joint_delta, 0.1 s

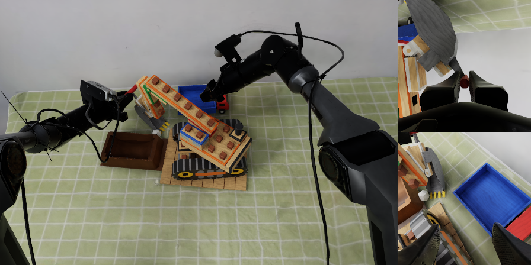R joints 19 137 -126 37 59 -37, 508 2 133, 20 63 -75, 78 -56 -26, 54. L joints 12 123 -67 66 -51 -46, 523 235 104, 75 -57 -33, 57 81 -12, 11. Camera 13 -3 711, 54 5 -84, 1 -100 -5

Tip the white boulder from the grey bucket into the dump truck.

R500500500500500500501 L507498505499505501495
